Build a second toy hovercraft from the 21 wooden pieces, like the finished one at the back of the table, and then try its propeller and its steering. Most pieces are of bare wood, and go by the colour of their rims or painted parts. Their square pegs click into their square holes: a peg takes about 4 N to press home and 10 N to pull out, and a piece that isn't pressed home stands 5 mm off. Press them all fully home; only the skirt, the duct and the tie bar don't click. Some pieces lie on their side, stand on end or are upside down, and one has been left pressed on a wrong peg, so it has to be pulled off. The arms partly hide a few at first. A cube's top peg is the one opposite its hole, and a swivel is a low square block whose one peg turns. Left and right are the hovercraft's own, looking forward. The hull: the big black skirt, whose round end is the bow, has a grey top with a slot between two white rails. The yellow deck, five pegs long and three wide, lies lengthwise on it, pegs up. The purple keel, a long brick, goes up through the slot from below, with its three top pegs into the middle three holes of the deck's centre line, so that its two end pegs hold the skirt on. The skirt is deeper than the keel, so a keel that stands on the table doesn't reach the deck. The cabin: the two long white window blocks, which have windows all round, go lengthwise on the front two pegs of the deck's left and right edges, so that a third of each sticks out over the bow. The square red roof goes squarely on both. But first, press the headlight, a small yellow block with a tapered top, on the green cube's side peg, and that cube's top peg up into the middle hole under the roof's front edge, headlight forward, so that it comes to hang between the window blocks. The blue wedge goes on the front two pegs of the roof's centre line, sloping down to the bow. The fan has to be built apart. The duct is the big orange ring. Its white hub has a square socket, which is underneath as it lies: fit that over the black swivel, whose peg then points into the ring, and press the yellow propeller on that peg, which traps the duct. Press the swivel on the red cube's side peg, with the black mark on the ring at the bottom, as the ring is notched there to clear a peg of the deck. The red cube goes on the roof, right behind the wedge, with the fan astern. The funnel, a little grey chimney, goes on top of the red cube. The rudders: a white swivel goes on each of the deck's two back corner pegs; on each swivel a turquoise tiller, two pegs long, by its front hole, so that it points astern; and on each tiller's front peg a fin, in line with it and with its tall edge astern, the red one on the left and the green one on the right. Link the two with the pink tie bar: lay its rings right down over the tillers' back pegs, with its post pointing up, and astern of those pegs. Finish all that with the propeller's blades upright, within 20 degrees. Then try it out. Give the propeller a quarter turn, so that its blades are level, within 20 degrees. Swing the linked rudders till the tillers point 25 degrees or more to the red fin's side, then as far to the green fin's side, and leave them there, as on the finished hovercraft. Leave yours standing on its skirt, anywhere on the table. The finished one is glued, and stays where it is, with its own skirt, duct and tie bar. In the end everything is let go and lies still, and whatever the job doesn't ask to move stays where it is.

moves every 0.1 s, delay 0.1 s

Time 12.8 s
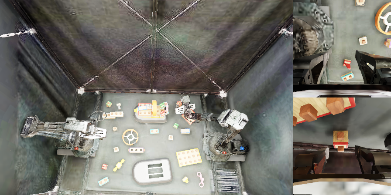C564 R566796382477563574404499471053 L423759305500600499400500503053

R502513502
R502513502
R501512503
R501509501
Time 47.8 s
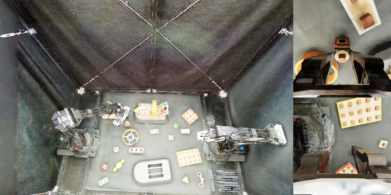C564 R591759301499600500400499503040 L462796342515598491448500415030

L496507498499501502490
L496508498
L496507498
L496507498
L499504499
L501501500500501500490
hold
hold
L500502499
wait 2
L500502499
L500502499
hold
L500501500500501500516
L500500499500500500516
L500500499500501500514
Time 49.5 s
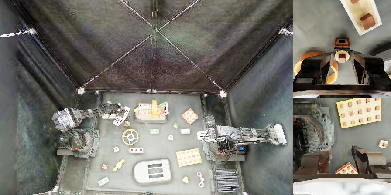C564 R591759301499600500400499503040 L462796342514598490448499415043

hold
hold
hold
L499482499
L498465499
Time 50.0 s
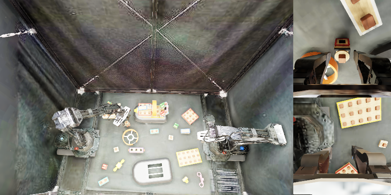C564 R591759301499600500400499503040 L462796341514599490447499415045

L500468486502506501500
L504480473503510502500
L506492465504512503500
L503496462504513503500
